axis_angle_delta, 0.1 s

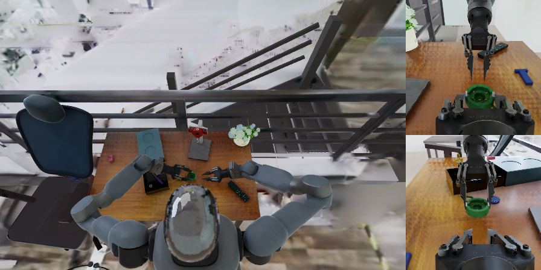R 411 -24 42, 8 86 -50, 100 -9 0, 26. L 415 48 51, -6 -87 -49, -100 7 0, 52. Camera -94 -32 1268, 55 1 -84, -1 -100 -1

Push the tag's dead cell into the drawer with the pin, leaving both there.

right position: 0.0 0.0 0.0; rotation: 0.16 -0.98 0.10 0.2; gripper: 2.7
left position: 0.0 -0.7 -1.5; rotation: 0.37 0.43 -0.82 1.1; gripper: 1.1
